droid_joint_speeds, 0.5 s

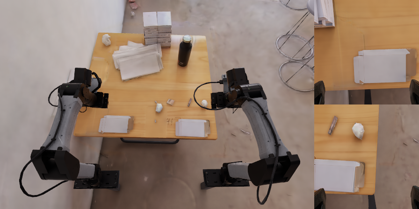R joints 6 79 80 -70 1 5, 299 -281 223, 36 2 -93, 2 -100 -1, 89. L joints -2 83 80 -67 1 1, 318 296 206, 34 -2 -94, -6 -100 0, 89. Camera -110 16 986, 47 0 -88, -1 -100 -1

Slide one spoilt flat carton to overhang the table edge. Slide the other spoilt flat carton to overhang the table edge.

[0.22, 0.18, -0.15, 0.20, 0.07, 0.24, 0.10, -0.14, 0.25, -0.11, 0.23, -0.03, -0.14, 0.10]
